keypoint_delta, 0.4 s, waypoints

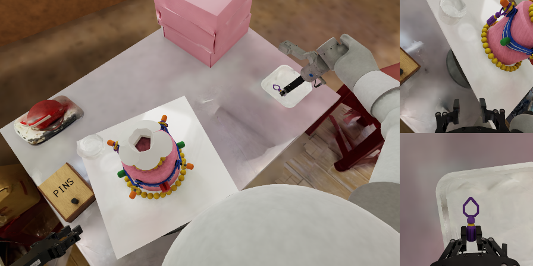R 327 876 575, -28 95 12, 77 15 61, 15. L -291 640 48, 40 66 64, 86 -50 -3, 32. Camera 897, 0 91 42, 100 0 0

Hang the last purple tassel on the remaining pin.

R499499500511504507492500492 L503564461477547466490542432
